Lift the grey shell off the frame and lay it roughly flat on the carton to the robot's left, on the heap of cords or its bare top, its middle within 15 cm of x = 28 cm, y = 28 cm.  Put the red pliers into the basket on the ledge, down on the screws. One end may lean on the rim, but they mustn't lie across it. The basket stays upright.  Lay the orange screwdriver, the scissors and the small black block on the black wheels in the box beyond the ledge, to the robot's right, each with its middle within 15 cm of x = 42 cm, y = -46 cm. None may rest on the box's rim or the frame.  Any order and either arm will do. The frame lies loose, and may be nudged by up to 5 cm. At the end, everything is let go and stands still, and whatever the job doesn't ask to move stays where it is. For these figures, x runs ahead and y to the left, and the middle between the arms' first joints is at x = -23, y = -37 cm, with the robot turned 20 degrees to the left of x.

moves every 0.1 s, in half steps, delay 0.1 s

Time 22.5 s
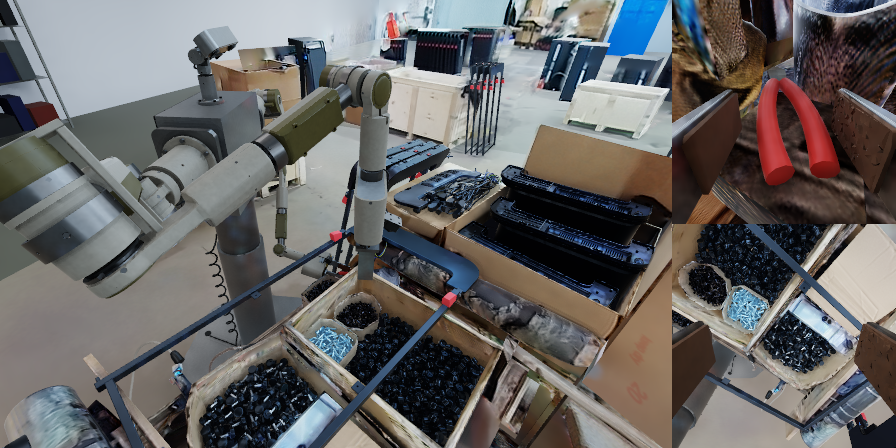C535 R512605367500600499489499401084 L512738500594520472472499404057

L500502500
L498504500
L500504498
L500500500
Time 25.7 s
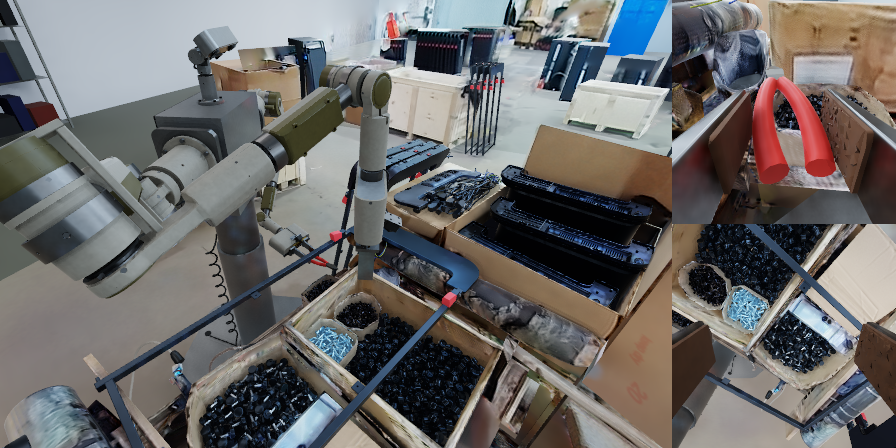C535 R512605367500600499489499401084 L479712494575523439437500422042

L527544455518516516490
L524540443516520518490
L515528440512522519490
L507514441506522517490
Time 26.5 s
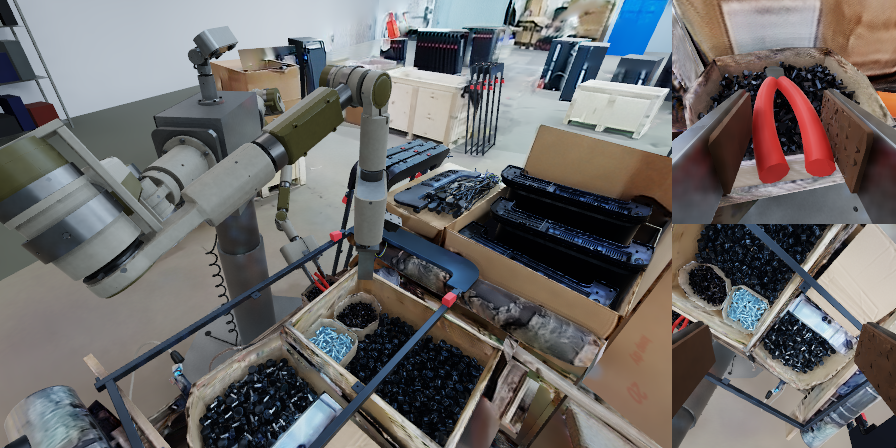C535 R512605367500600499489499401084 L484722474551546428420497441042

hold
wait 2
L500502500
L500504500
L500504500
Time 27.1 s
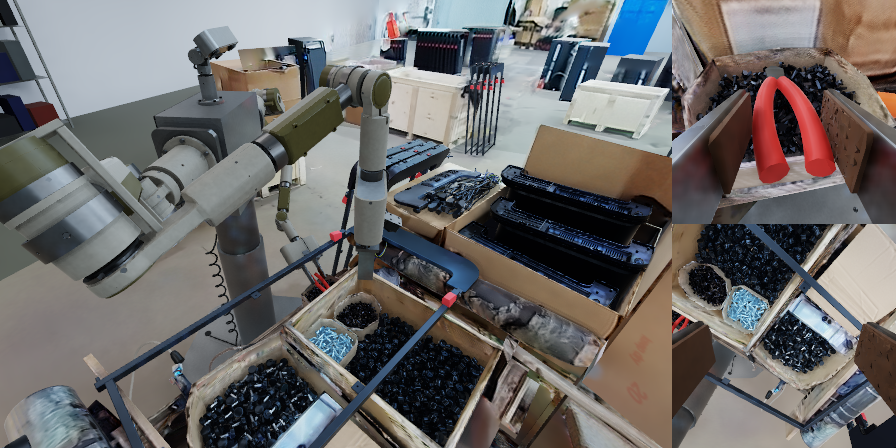C535 R512605367500600499489499401084 L484722474551546428419497441042

L500504500
L500506500
L500506500
hold
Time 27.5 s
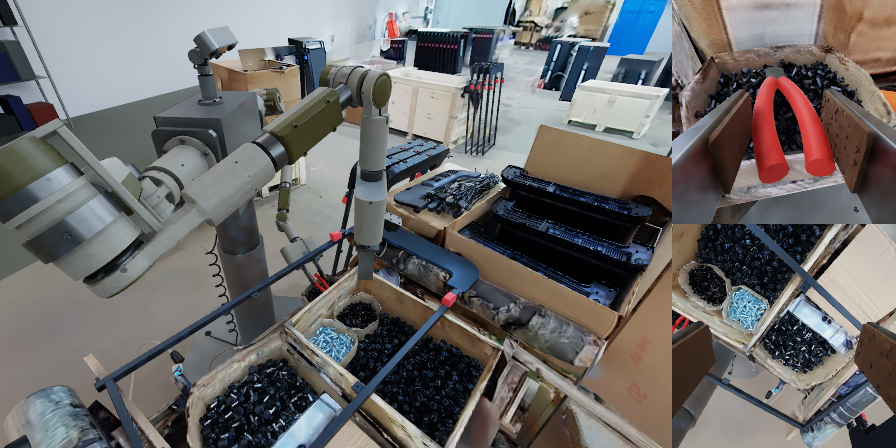C535 R512605367500600499489499401084 L484723474551546428419497441042

L500502500
L500504500
L500506500
L500506500
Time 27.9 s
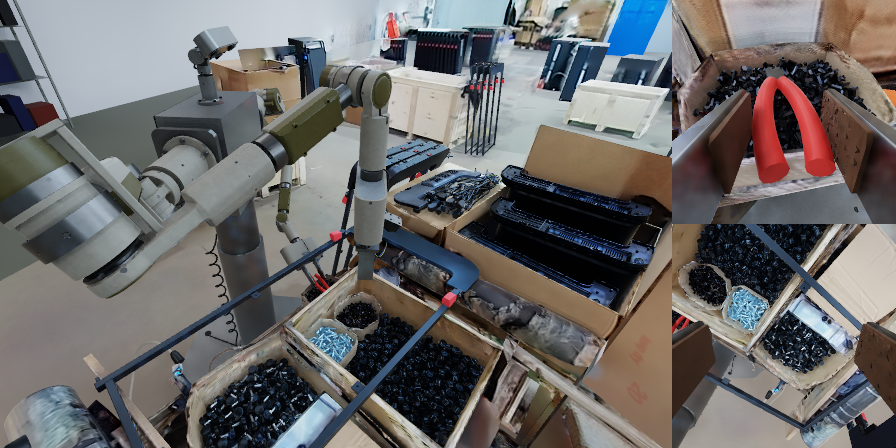C535 R512605367500600499489499401084 L484724474551546428419497441042

L500504500
L500504500
hold
L500500500
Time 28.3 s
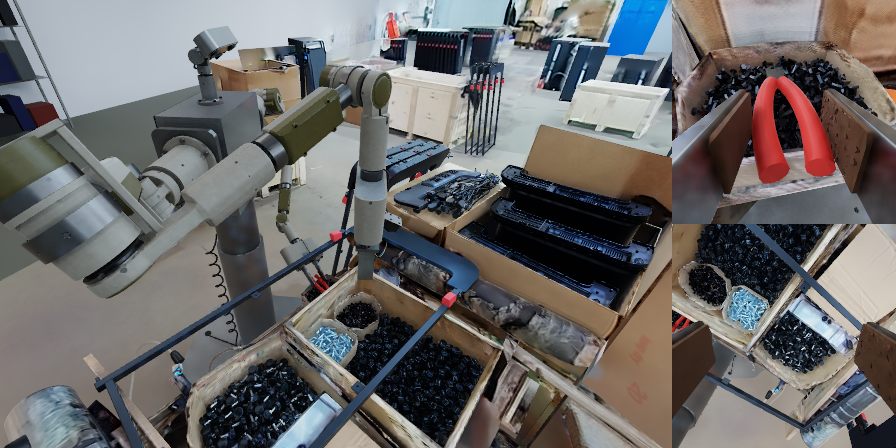C535 R512605367500600499489499401084 L484724474551546428419497441042

hold
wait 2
L500500500500500500518
L500498500500500500518
L500496500500500500512
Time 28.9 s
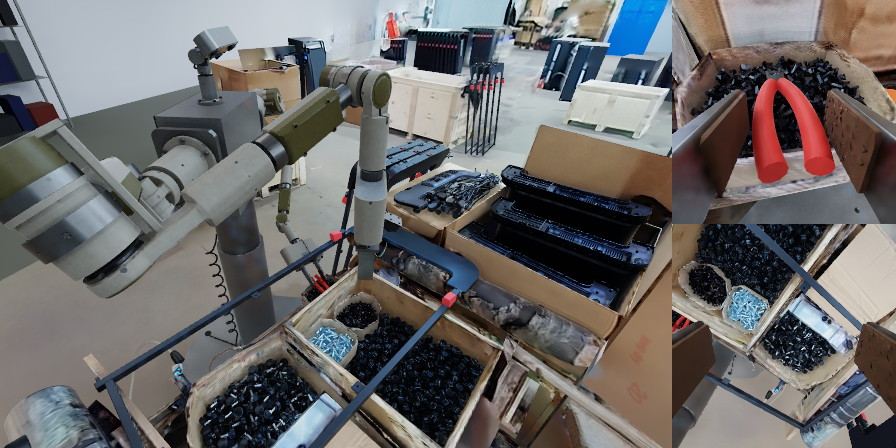C535 R512605367500600499489499401084 L484724474551546427419497441054

L500496500
L482474522
L467452546
L463444567
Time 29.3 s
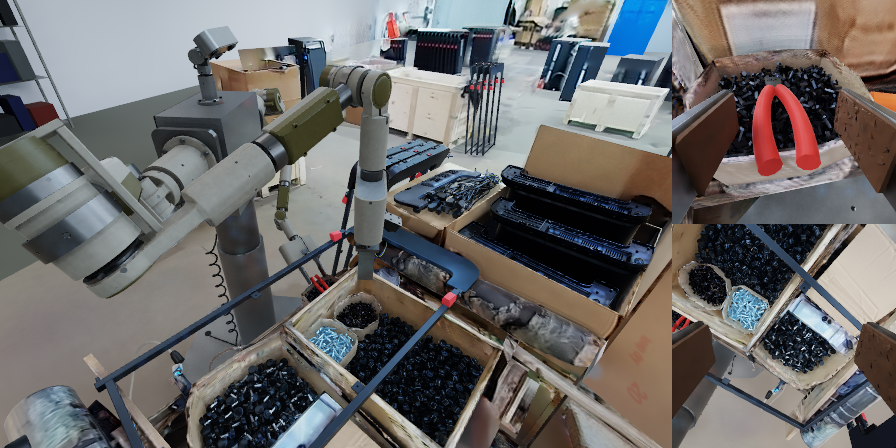C535 R512605367500600499489499401084 L482720476551546427419496441060

L467442582
L474444592
L481444597
L493470557
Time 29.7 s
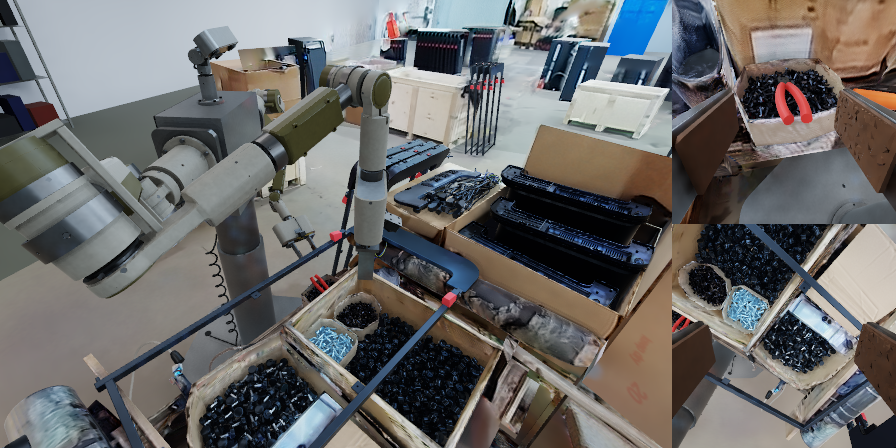C535 R512605367500600499489499401084 L475707493551545427419496441060

L500494518
L500500502
hold
hold
R500500500500538500480
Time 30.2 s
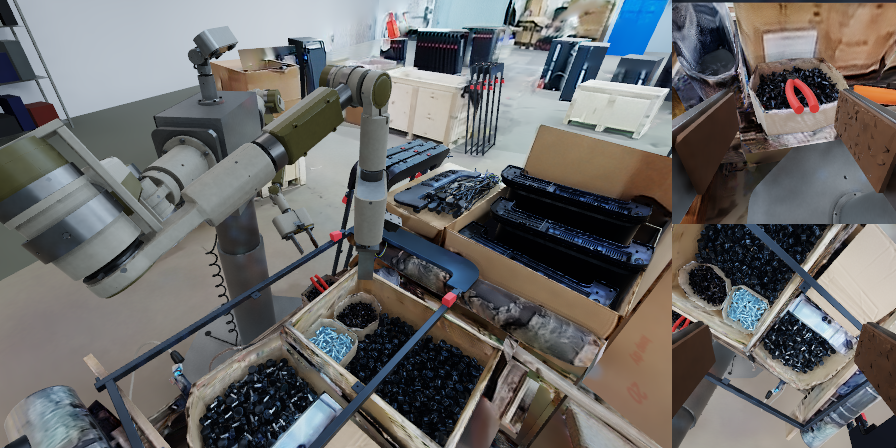C535 R512605367500600499489499401084 L475705499551546427419497441060

R500500500500576498480
R500500500500584498493
R500500500500584498500
R500500500500584498500
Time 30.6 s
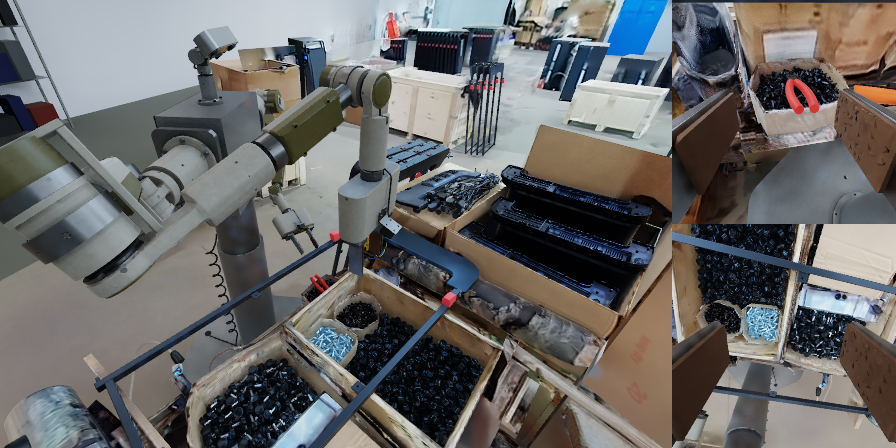C535 R512605367500600498438499422066 L475705499551546427419497441060

R500500500500582498500
R500500500500582498500
R500500500500584498500
R500500500502584498500
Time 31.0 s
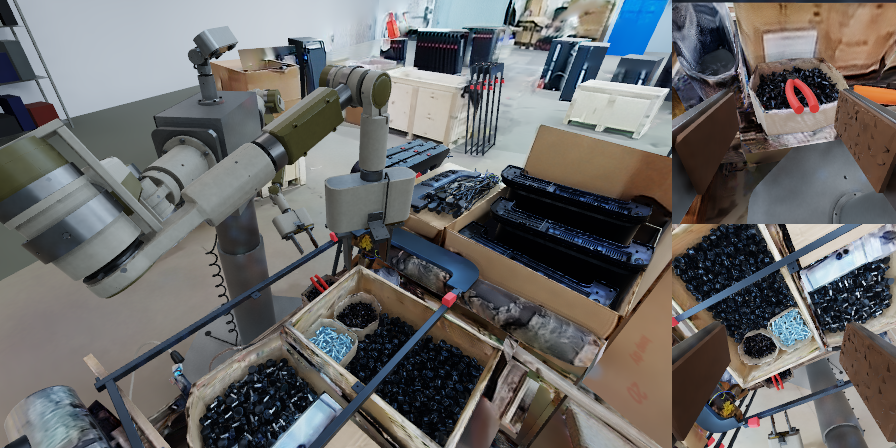C535 R512605367500600498403500477066 L475705499551546427419497441060

R500500500502584498500
R500500498500584500500
R500500500500582500500
R500500502500582498500
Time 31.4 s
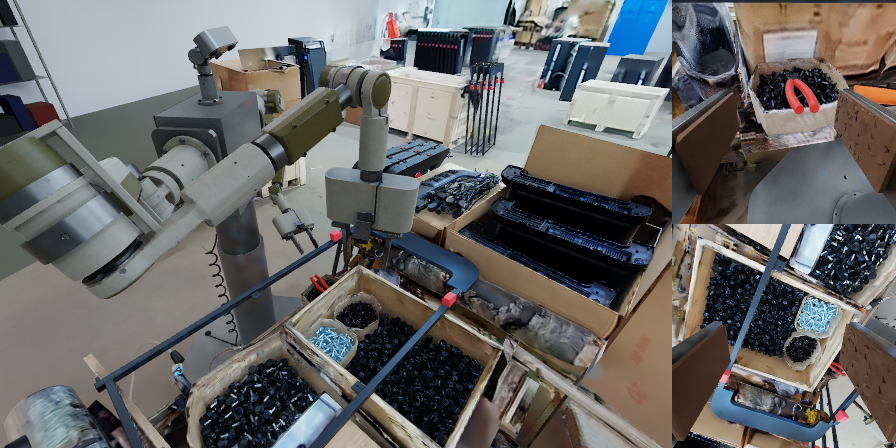C535 R511605367500600499409501542066 L475705499551546427419497441060

R500500500500584498500
R500500500500584498500
R500500500500584498500
R500500500500582498500
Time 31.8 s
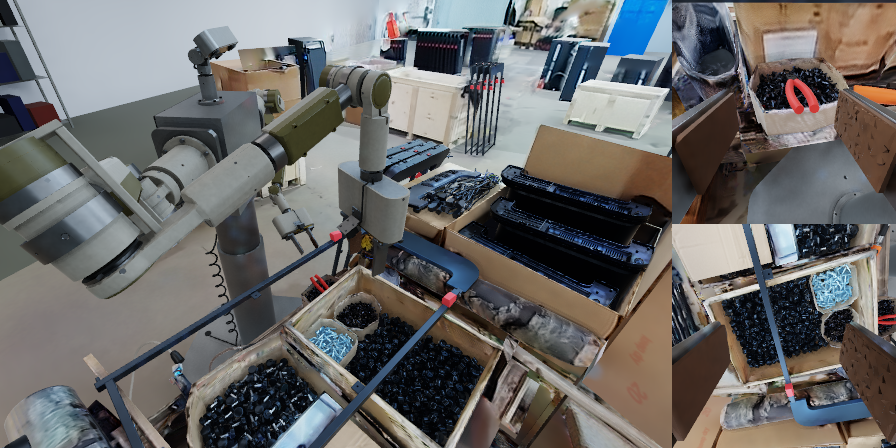C535 R512605367500600499455501589066 L475705499551546427419497441060

R500500500500582498500
R500500500500584500500
R500500500500584500500
R500500500500546498500
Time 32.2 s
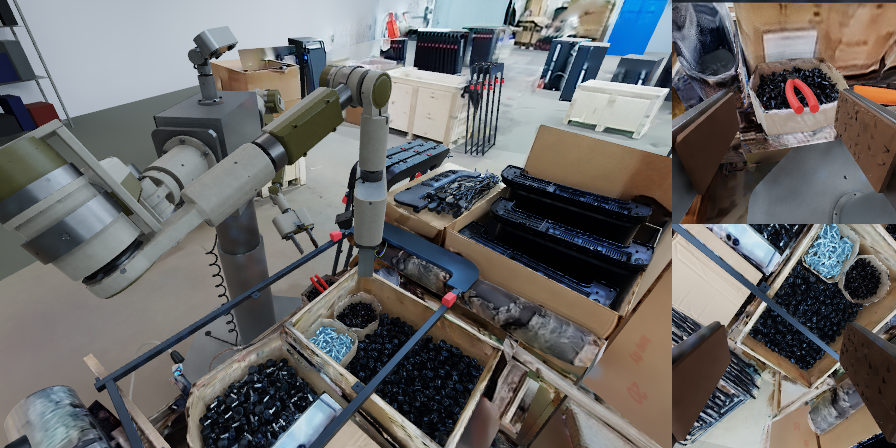C535 R512605367500600498520502598066 L475705499551546427419497441060

R500500500500506498500
hold
hold
R501508506498502502500
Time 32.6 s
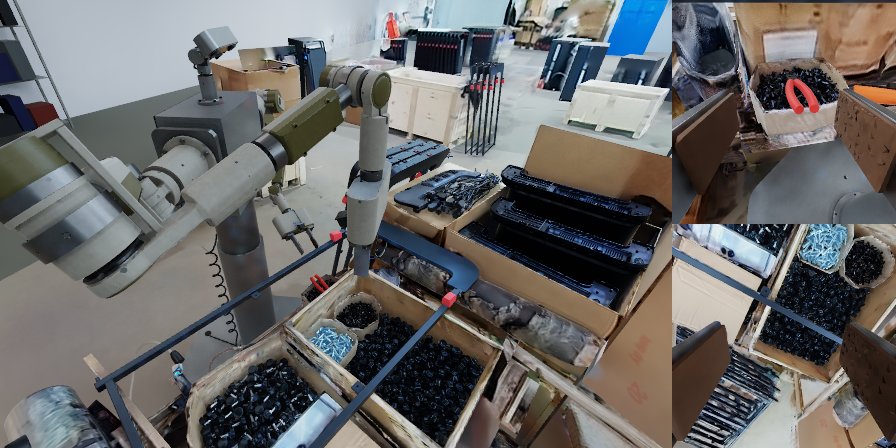C535 R511605367500600498530502595066 L475705499551546427419497441060

R506532521495502507500
R513564543489502511500
R514594567484502516500
R505622594480500518500
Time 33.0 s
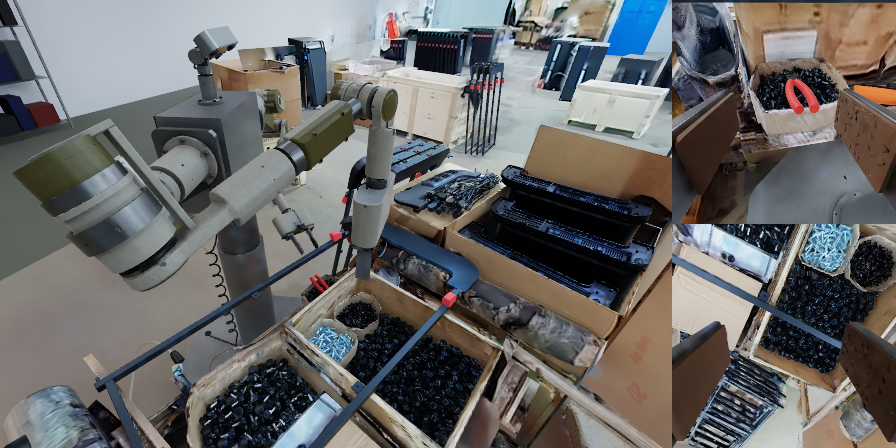C535 R513615373495600492533509594066 L475705499551546427419497441060

R491640616480498518500
R471656634480494518500
R447662651484492516500
R422658662488492516500
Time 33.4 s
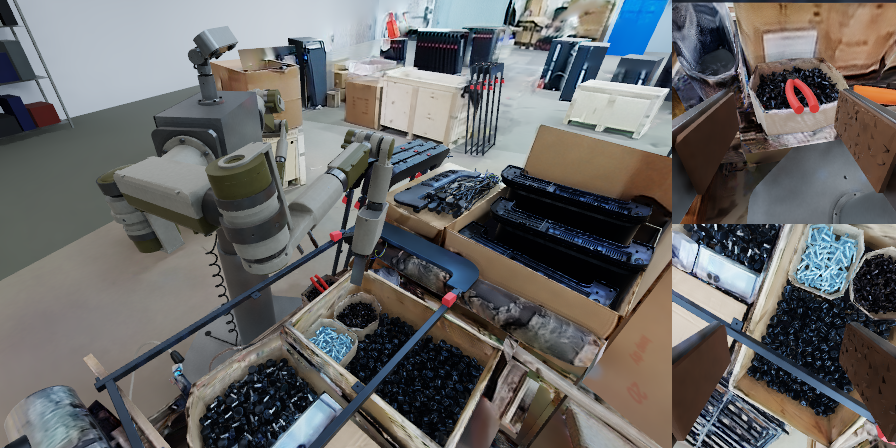C535 R510645398483596477531527591066 L475705499551546427419497441060

R402640664491490513500
R384620664497490510500
R380594651503492510500
R392566627505494507500
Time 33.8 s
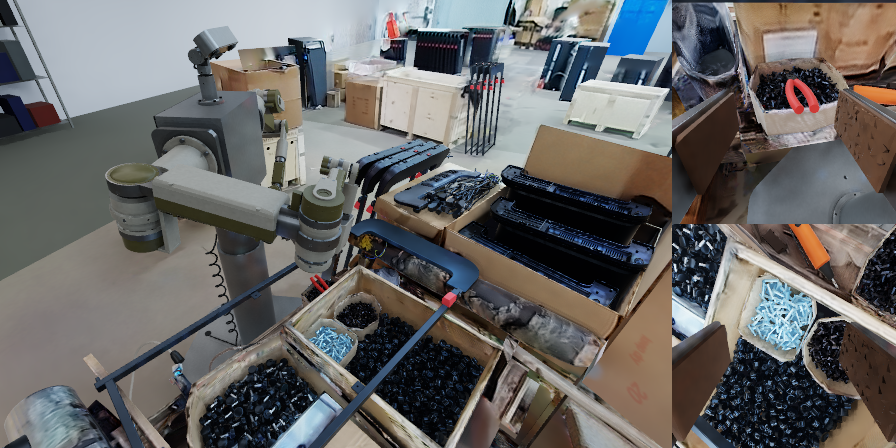C535 R490672432477593472524534591066 L475705499551546427419497441060

R412544595503496506500
R444524559502496504500
R478508521
R494502503
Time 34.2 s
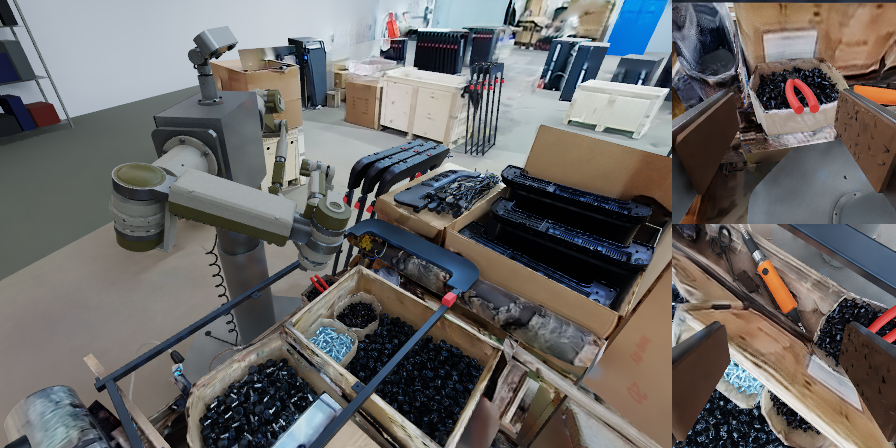C535 R474680449474593473520532592066 L475705499551546427419497441060

hold
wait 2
R500508498
R499532494502500502500
R496564486504502502500
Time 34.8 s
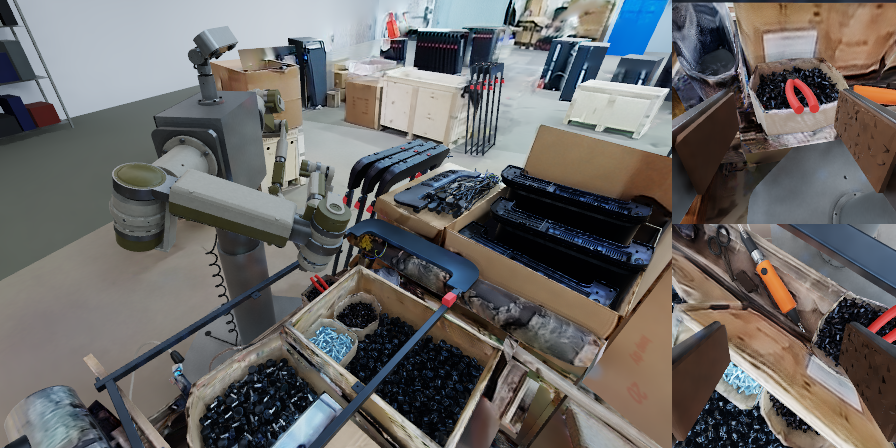C535 R474682449474593473520532592066 L475705499551546427419497441060

R489594475504502502500
R476614467502502504500
R461628458
R444632450498500504500
